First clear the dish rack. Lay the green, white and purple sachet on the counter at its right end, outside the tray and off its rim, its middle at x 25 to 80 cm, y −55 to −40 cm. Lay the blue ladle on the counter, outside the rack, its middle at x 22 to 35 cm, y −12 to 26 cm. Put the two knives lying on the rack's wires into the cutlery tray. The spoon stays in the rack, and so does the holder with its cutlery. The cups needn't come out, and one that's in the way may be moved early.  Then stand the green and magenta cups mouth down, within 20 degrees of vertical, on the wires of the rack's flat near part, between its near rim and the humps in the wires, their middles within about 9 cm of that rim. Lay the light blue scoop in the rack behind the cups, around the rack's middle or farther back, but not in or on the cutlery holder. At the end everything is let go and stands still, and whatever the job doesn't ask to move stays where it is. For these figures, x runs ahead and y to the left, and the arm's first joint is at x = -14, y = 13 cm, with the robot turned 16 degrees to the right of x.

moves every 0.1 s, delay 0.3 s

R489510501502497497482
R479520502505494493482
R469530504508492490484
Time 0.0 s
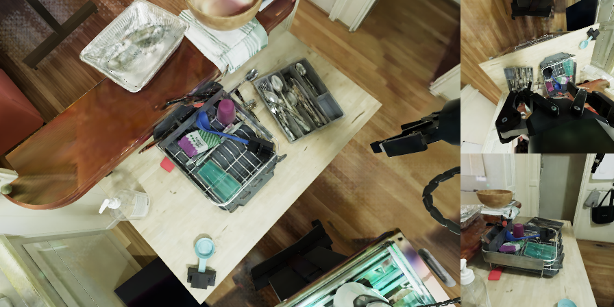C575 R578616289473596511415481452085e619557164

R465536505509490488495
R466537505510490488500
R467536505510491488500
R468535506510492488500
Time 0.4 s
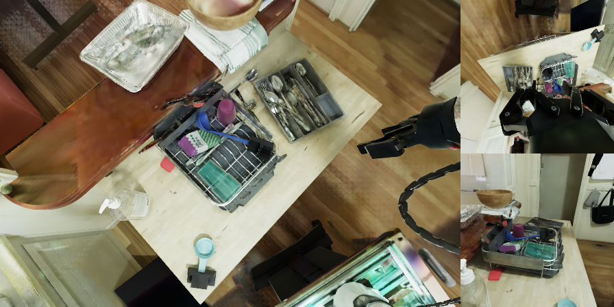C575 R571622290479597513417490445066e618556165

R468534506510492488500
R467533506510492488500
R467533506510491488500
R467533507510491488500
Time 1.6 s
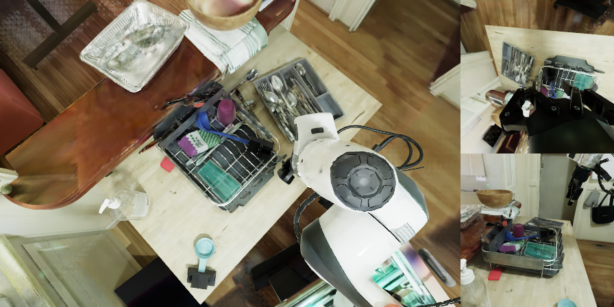C575 R539653292506593537442533426066e603553178

R465532514509492490500
R464532517510491489500
R464534518510490489500
R468531518509491491500
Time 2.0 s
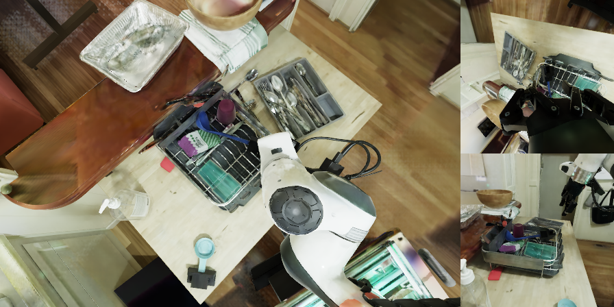C575 R531662292512589545453545424066e597554185

R474534520507494493500
R479536523505497495500
R484531522504499497500
R489531522503500498500
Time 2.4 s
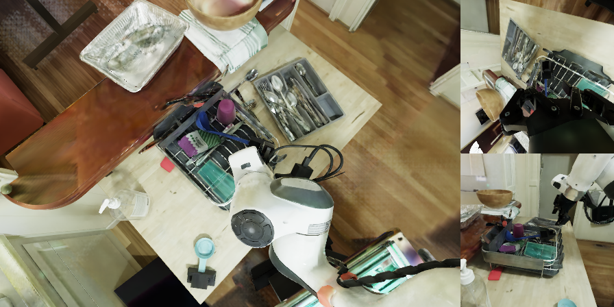C575 R521674294516582554468556424066e588556197

R493528522503501499500
R497524522
R499521521
R499515518
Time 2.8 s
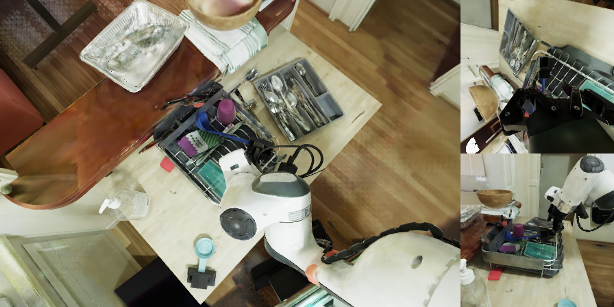C575 R518684298517581556472559424066e582560206

R498512516
R497509514
R497508513
R497507512
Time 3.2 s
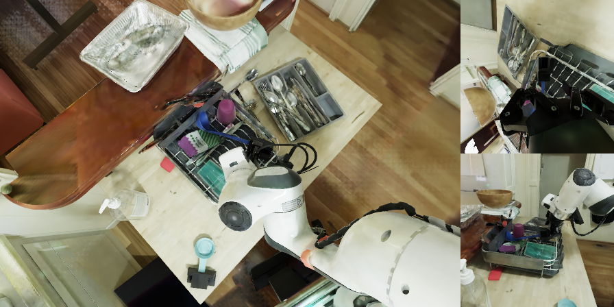C575 R519690301518581556472559425066e580563212

R498507512
R498508512
R497507512
R497505510
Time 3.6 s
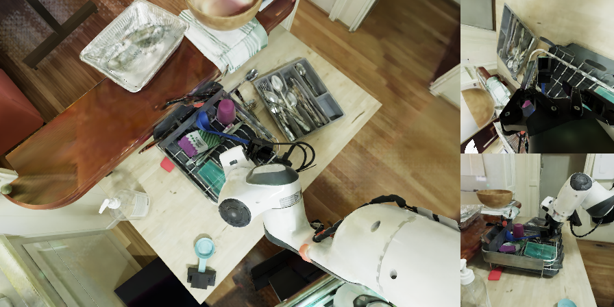C575 R519693303519580557472560425066e578564214

R496502509
R496500508
R496498507
R496498507
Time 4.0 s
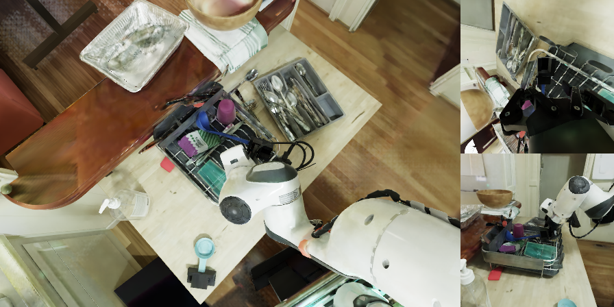C575 R519695304519580557472560425066e578565216

R496498507
R497499506
R498500504
R499501501
